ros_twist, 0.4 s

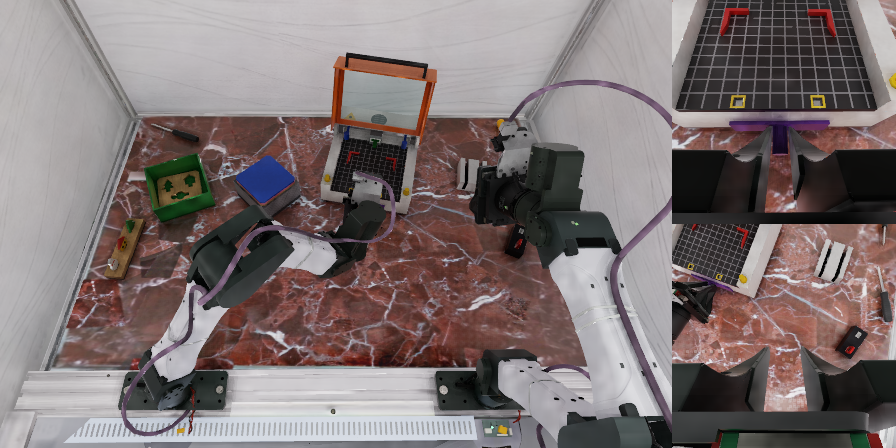R 298 -282 233, 77 13 -62, 17 -98 0, 33. L 412 -75 41, 93 -20 -31, -21 -98 0, 15. Camera -120 2 857, 51 -1 -86, 0 -100 1

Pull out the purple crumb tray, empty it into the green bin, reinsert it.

right_twist: {linear: {x: 0.000, y: 0.000, z: 0.000}, angular: {x: 0.00, y: 0.00, z: 0.00}}
right_gripper: {position: 0.034}
left_twist: {linear: {x: -0.060, y: 0.013, z: 0.004}, angular: {x: -0.02, y: 0.01, z: 0.03}}
left_gripper: {position: 0.000}
